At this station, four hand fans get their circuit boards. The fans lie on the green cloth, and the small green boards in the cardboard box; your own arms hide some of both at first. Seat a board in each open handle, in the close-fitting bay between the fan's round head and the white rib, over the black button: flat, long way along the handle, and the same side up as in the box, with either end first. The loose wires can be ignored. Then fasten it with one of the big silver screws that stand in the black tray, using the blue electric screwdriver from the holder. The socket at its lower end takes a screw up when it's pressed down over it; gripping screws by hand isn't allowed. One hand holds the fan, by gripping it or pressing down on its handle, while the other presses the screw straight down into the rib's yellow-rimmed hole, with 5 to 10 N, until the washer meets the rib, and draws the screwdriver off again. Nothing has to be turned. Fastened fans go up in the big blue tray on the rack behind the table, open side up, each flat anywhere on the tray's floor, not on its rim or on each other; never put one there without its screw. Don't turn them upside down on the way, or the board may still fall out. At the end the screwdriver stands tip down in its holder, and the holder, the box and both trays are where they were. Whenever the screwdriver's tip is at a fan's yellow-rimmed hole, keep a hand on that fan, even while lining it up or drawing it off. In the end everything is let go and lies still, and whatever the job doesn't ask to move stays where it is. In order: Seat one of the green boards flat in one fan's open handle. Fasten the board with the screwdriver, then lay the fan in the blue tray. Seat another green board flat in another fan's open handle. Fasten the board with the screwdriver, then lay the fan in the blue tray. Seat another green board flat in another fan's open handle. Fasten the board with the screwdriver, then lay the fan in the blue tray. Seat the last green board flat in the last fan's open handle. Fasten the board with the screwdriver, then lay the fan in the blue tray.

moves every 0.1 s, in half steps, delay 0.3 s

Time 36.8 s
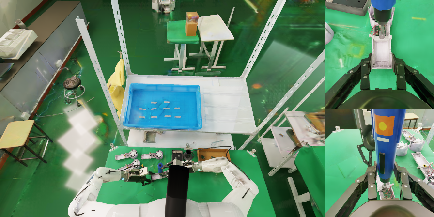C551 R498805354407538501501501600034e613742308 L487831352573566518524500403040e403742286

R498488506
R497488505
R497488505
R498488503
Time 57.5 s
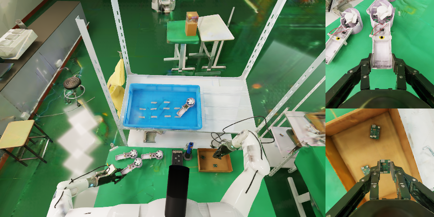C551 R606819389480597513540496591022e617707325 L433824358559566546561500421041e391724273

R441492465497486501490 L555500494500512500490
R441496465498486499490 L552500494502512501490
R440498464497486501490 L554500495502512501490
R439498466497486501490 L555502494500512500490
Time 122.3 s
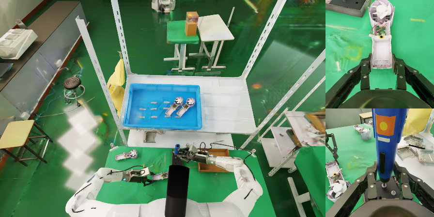C551 R528806390414537535538501593035e616739307 L490831351572567518524500403040e401739287

R500500500
R500496500
R500494500
R502494501
R502494501e496498507
R502494501
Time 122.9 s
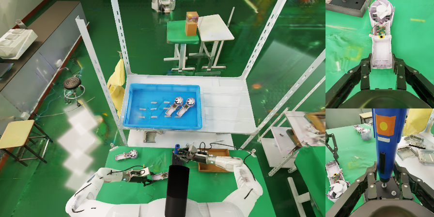C551 R528806390414537534537501593035e616739308 L490831351572567518524500403040e401739287

R502494501e497498505
R502494501e497498505
R502492501e499496504
R502488501e499496504
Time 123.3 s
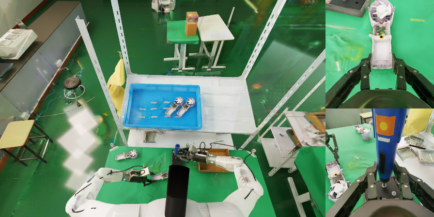C551 R528806389414538534537501593035e617738307 L490831351572567518524500403040e401739287

R501478503
R502470504e512486501
R503480502
R503492502
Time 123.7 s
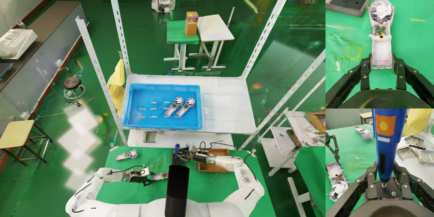C551 R528804389414538534537501593035e618737307 L490831351572567518524500403040e401739287

hold
hold
R483470479500496500490
R467440456500492500490
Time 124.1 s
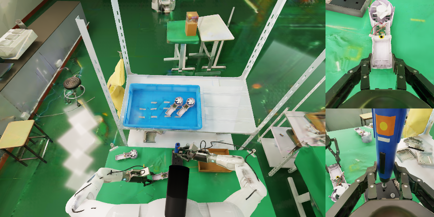C551 R528801390414538534537501593035e620735306 L490831351572567518524500403040e401739287

R460452444502486501490
R464482446503486499490
R459496446501484498490
R457496442500482500490
R459498446500482500490
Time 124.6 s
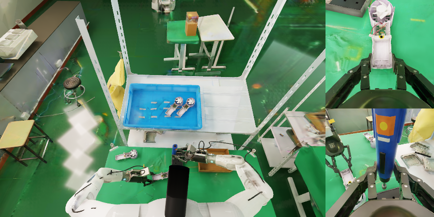C551 R521793381412537529531501595035e624732303 L490831351572567518524500403040e401739287

R454494443500480500490
R453494444500480500490
R455494445502482501490
R470496465500488500490
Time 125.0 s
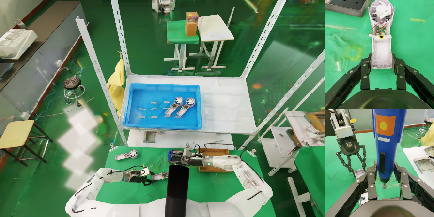C551 R514793372409537519521501598035e624732304 L490831351572567518524500403040e401739287

R477500470500490500490
R474502470502490501490
R471506464499488502490
R482504476499492502490
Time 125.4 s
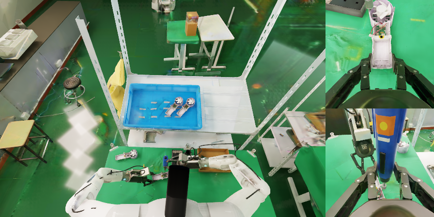C551 R506793361408538508509501600035e622732307 L490831351572567518524500403040e401739287

R492510490
R495516497
R494518494
R495516497500498500490
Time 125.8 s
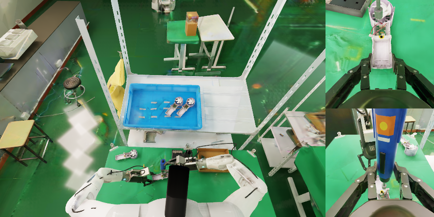C551 R502794356407537502503501600035e620733308 L490831351572567518524500403040e401739287

R495514497
R495512497
R496514495
R496512495500498500490
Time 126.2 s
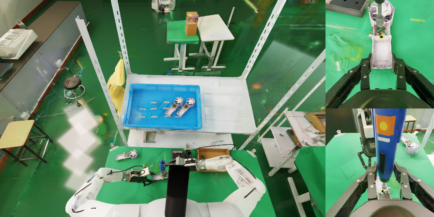C551 R501797355407537502502500600035e619735308 L490831351572567518524500403040e401739287

R498506496
hold
hold
hold
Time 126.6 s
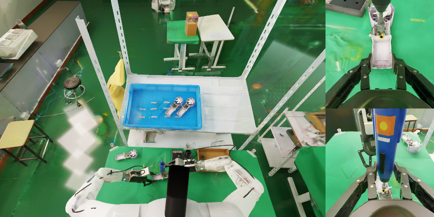C551 R501800354407537501501500600035e617737309 L490831351572567518524500403040e401739287

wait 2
R498510499
R498518499
R499516497
R499512497
R498510499
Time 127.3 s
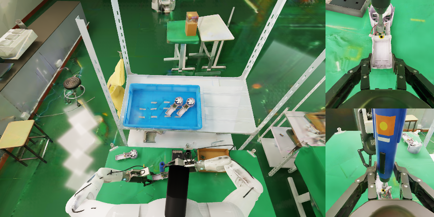C551 R501801354407537501501500600035e617737309 L490831351572567518524500403040e401739287

R498510499
R498508499
R501508498
R499508497
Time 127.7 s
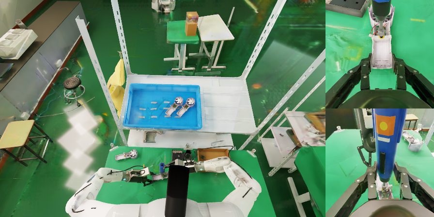C551 R501804354407537501501500600034e615739309 L490831351572567518524500403040e401739287

R501512498
R502512501
R502512501
R503512499
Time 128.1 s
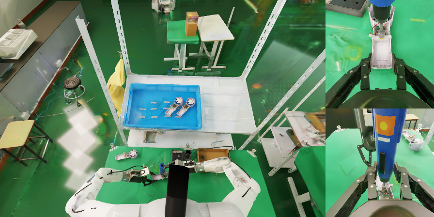C551 R501805354407537501501500600034e614740309 L490831351572567518524500403040e401739287

R503510499
R504510501
R504512501
R504510501
